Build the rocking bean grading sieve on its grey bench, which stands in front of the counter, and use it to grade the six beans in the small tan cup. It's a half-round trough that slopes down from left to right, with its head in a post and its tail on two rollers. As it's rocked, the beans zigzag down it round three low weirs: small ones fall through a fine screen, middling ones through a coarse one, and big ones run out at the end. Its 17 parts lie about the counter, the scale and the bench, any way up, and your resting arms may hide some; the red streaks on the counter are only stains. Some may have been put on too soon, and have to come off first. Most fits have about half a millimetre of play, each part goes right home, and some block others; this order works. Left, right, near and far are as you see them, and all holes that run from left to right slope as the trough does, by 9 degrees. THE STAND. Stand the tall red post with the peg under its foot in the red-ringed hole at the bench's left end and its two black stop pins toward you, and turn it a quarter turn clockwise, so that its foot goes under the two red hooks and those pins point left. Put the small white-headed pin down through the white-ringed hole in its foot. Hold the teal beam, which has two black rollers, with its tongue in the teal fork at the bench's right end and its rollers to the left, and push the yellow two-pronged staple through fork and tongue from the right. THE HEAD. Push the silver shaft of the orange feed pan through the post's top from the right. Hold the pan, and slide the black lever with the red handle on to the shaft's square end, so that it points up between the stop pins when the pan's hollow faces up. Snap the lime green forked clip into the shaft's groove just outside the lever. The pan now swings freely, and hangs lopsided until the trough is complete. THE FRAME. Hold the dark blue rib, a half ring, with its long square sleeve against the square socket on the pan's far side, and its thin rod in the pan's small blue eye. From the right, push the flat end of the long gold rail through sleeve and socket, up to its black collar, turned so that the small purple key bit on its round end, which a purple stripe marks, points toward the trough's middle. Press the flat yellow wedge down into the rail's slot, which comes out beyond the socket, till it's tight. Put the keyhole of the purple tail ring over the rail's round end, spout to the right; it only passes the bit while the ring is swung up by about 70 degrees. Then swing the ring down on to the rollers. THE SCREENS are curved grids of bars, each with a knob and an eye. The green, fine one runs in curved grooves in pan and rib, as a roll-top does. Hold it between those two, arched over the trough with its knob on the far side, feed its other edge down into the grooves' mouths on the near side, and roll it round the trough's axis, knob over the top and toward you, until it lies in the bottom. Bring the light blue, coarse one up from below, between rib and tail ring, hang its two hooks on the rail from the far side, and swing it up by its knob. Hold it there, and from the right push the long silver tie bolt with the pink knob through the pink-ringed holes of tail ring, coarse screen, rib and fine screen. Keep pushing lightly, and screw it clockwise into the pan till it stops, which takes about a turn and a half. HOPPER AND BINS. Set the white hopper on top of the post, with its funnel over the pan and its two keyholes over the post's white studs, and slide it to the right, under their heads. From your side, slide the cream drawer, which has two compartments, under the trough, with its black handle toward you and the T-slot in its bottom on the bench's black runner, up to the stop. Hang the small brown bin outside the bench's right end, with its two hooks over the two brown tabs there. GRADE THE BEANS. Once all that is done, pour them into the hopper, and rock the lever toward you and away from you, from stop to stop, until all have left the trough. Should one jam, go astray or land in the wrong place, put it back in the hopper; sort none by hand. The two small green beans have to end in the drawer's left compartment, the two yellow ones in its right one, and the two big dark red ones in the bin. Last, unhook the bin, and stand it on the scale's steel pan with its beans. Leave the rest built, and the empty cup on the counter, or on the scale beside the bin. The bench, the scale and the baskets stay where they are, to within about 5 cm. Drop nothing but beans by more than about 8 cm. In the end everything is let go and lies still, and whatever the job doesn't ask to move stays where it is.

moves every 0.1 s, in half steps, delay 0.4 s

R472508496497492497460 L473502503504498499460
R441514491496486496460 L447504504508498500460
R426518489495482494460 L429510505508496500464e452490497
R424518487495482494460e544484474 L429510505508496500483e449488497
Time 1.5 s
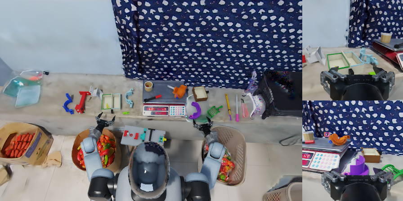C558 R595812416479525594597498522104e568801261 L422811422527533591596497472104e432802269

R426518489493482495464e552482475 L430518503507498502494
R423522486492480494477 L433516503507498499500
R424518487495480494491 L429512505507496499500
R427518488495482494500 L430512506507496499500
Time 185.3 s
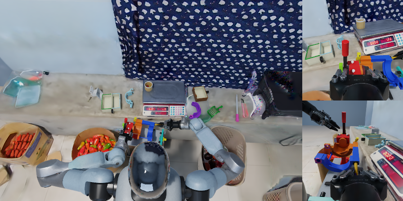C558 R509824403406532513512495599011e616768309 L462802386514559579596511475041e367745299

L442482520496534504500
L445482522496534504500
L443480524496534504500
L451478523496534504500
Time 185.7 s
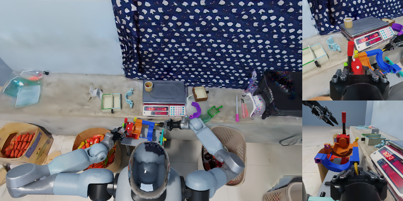C558 R509824403406532513512495599011e616768309 L454797384535563569585508449041e360712286

L455476524496534504500
L482466527497534505500
L503456530498534507500
L535452530503534506500
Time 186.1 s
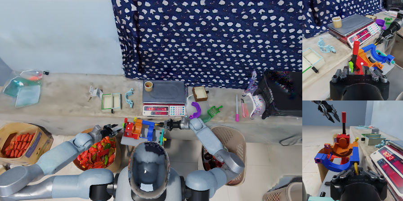C558 R509824403406532513512495599011e616768309 L446794386552567553568505427041e361701280

L549458531503528506500
L543470521503518503500
L533494522503506500500
L526518517
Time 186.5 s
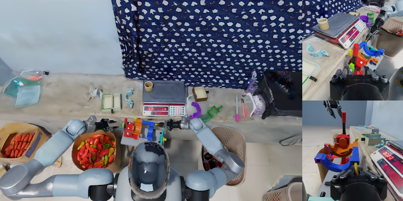C558 R509824403406532513512495599011e616768309 L445789389560572535546504411041e360710284

L529522512
L514512506
L511510506
L511512509
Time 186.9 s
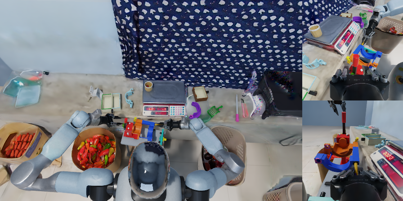C558 R509824403406532513512495599011e616768309 L453786393562573529537505407041e360724292

L514512506
L508510506
L508510506
L508510506
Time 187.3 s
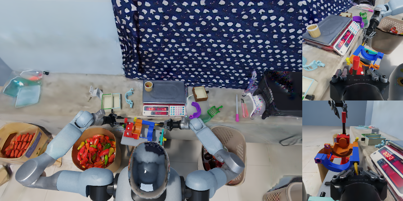C558 R509824403406532513512495599011e616768309 L457790395562573529537505407041e361730296

L510508505
L507506505
L503502503
hold
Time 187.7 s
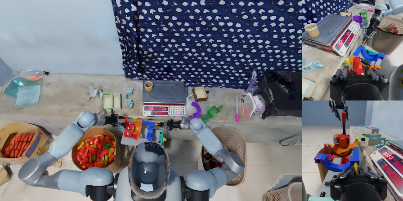C558 R509824403406532513512495599011e616768309 L459792396562573529537505407041e362732297

L497500503501502501482
L499500501501502501482
L501498501501500499487
hold
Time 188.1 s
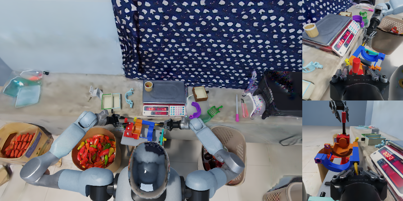C558 R509824403406532513512495599011e616768309 L460793396562573528536505407041e362734298

hold
hold
hold
hold
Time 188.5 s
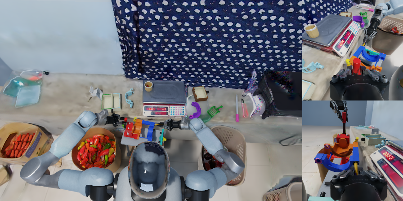C558 R509824403406532513512495599011e616768309 L460793397562573529536506407024e362734299

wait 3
R500500500499500499515
R500500500499500499515
R500502500500500500512
R500506497
R500506497
R501506499
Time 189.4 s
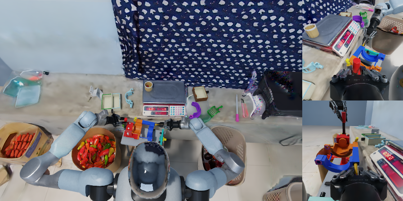C558 R509823403406532513512495599017e616768309 L460793397562573529536506407024e362734298

R500504500
hold
hold
hold
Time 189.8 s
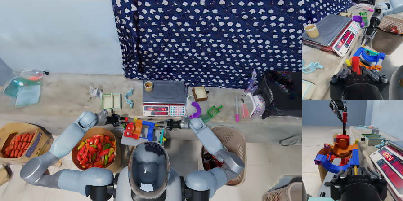C558 R509823403406532513512495599024e616768309 L460793397562573529536506407024e362734298

hold
R527490494
R556480490500498497500
R548482497
R543480509502498487500
R555480510501496477500
R547478514501498483500
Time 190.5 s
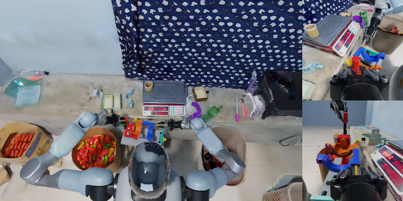C558 R513823402406533512511496599024e617767308 L460793397562573529536506407024e362734298

R539484513500496479500
R550492517500494467500
R559480527503494465500
R557484524502494466500e503472524 Le498486504
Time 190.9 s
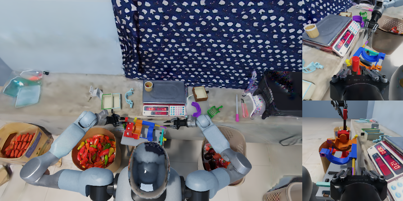C558 R525820403410543511509495599024e622760308 L460793397562573529536506407024e362734298

R553486523501494465500e498476528 Le498486504
R551482527502494466500
R551480527502494466500 L498500489514502498500
R554486524501494465500 L497500476529504496500
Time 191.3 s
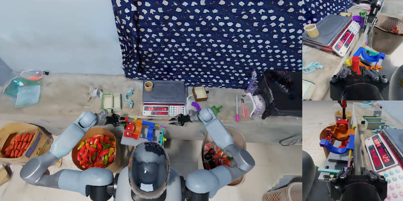C558 R536820406422562507504494600024e624754312 L460793397563572529536506407024e362733298

R555486526501494465500 L495506461530506497500
R554486527501494465500 L498510459529506496500
R555486526501494465500 L498512459529506493500
R554488524501494465500e492446539 L498516459529504493500
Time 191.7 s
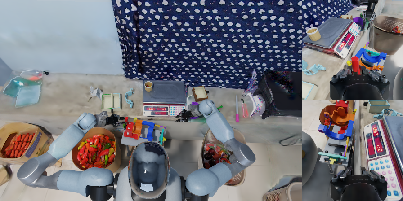C558 R549819410440580504498494600024e623748318 L459792397563569535536514408024e361728295

R555488526501494465500e491442541 L497518460529504493500
R558488526499494463500 L495520459527504494500
R557486524501496465500 L494522460526504493500
R557488524501496465500 L494524463526504493500
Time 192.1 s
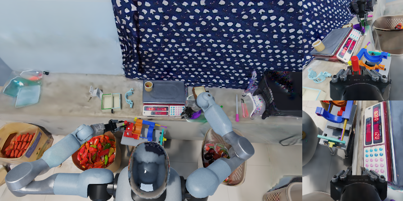C558 R561817414463593501492496600024e621742326 L458791392567556548533536413024e360714287

R532492514500496479500e490454522 L494520476513502496500
R525492513500496482500e490448522 L493520480512500495500
R543490515500498476500 L494512484519500494500
R536490516500498479500 L491518481514500495500
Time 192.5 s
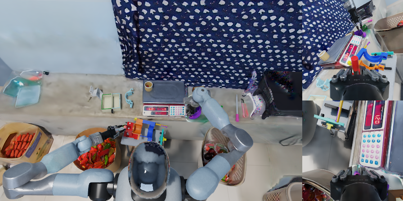C558 R574815419489599500487498599024e618733333 L458793386571540557531555423024e360708285

R521494508501498489500 L492512488509500498500
R518496508501498489500e492462512 L493508495
R521494508499498487500e489454515 L496504498
R522492510501498486500 L496504498
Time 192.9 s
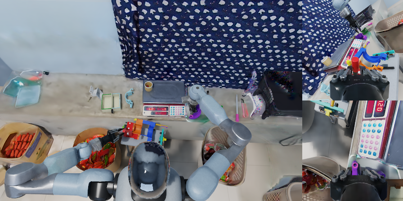C558 R581814422504600500485501599024e616725338 L457795383573530561531564430024e360710286

R518494508502500490500 L496504498
R515496505500498492500 L496504498
R515494508500498492500e487462512 L496500501
R515494508500498492500e485456513
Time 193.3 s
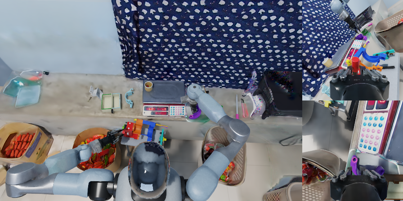C558 R586813423513599499484503599024e613719341 L457796382574528561531566432024e360711287

R517492507500500492500
R507496502
hold
hold
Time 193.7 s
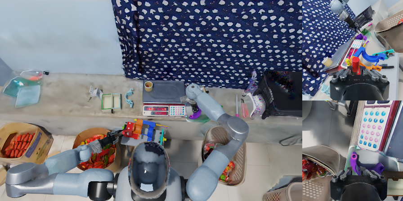C558 R588813424519598500483504598024e612716342 L457796382574529561532565431024e360711287

hold
R507518502
R511536501
R511542498
R509534498e493496507
R506526500501502499500e491490508
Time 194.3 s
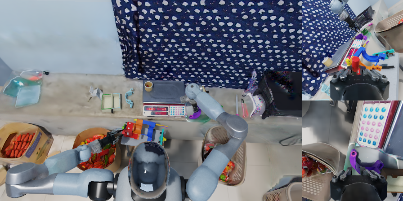C558 R590813425521598500483504598024e611713343 L457796382574529561532565431024e360711287

R510518502
R504512502
R503512500
R503514500
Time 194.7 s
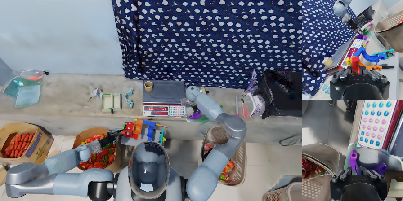C558 R592820425521598500483504599024e610715344 L457796382574529561532565431024e360711287

R504518499e491492508
R504518499e491490508
R507510502
R503504503
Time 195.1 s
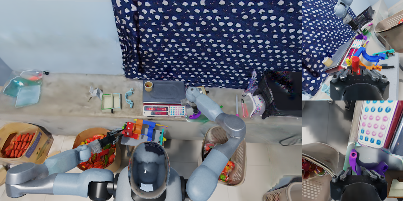C558 R593822425522598500484503599024e610715344 L457796382574529561532565431024e360711287

hold
R500502500499498501475
R500502500499498501475
R500502500500500500485
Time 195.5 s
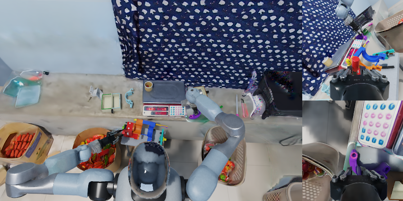C558 R594825425522598500484503599024e609714345 L457796382574529561532565431024e360711287

hold
hold
hold
hold
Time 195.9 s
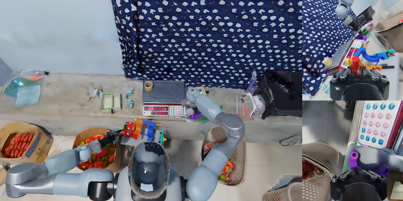C558 R594825425521598500484504599004e609714345 L457796382574529561532565431024e360711287

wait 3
R497470497
R496438496499500501496
R488420487501504516496
R479424476501506528496
R476438465501506534496
R467448463501506537496
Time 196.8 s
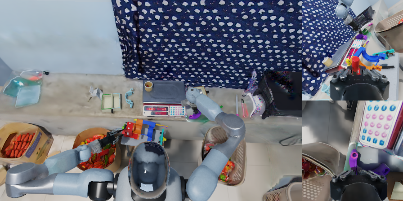C558 R593822424522598499483505598004e610713344 L457796382574529561532565431024e360711287

R467454460499506535496e543486443
R470456460499504535496e540486443
R472460460501504534496
R474464459501508537496
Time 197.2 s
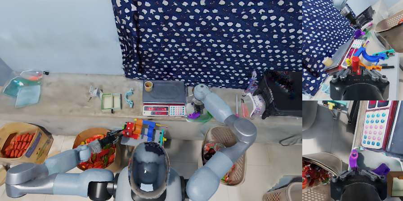C558 R587809417498600498487502599004e619708333 L457796382574529561532565431024e360711287

R468468461501506537496
R471474459499506535496
R470484457499506535496
R471490459499506535496
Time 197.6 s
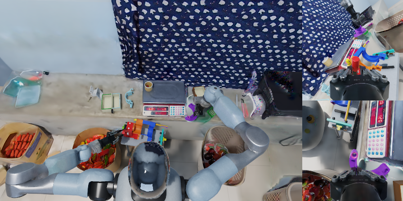C558 R580803409475597497490500600004e627708323 L457796382574529561532565431024e360711287

R471504456498506537496
R470512457499506535496
R473520455499506535496
R471520456498506537496
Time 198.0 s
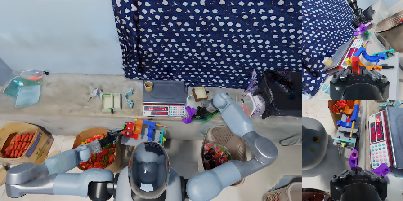C558 R573799400450587498495499600004e633712311 L457796382574529561532565431024e360711287

R474524456498506537496
R474526453497506535496
R477530453497508535496
R476530455498508534496
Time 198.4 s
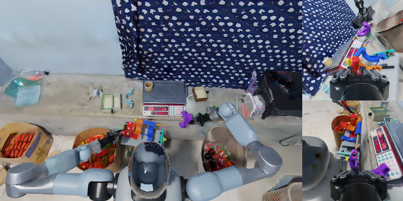C558 R565801391428570501499498600004e636717302 L457796382574529561532565431024e360711287

R477532453497506535496
R476528455497506535496
R478532455495506534496
R477530456497506532496
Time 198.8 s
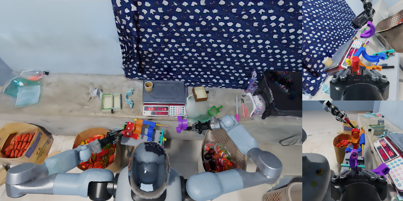C558 R557805382412548504504499600004e637721297 L457796382574529561532565431024e360711287

R489524472498502518496e497534500
R488518478498502515496e496534496
R481506488502506520496
R479514476499502517496
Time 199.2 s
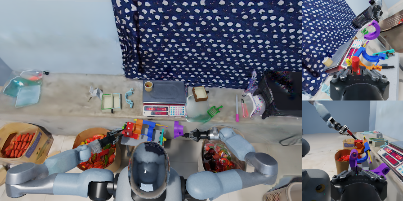C558 R550809373403523507508502600004e637726297 L457796382574529561532565431024e360711287

R487510485499502511496
R489504497
R487500501e499518490
R483496502500500503496e499520487
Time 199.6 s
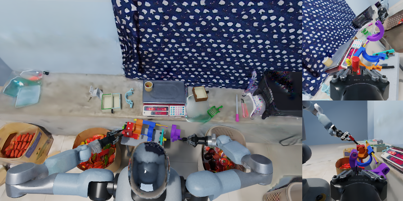C558 R546812368401509509510504599004e636732298 L457796382574529561532565431024e360711287

R486492505
R487494504
R484494503
R489494502
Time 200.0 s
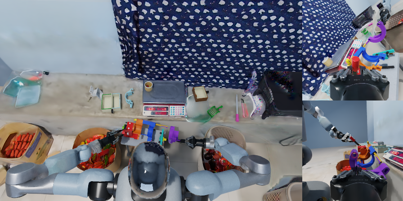C558 R543814367401506510510506599004e635735298 L457796382574529561532565431024e360711287

R494494503e498512491
R500496503e499512490
R500494503
R501496501
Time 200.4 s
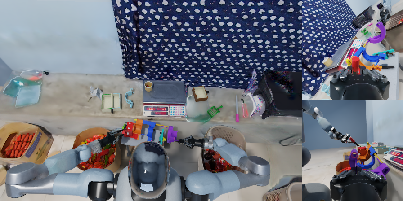C558 R540813367401505510511506599004e635737297 L457796382574529561532565431024e360711287

R503496503
hold
hold
hold
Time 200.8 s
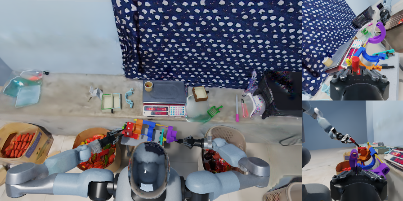C558 R540813367401505510511506599004e635738296 L457796382574529561532565431024e360711287

hold
hold
hold
hold
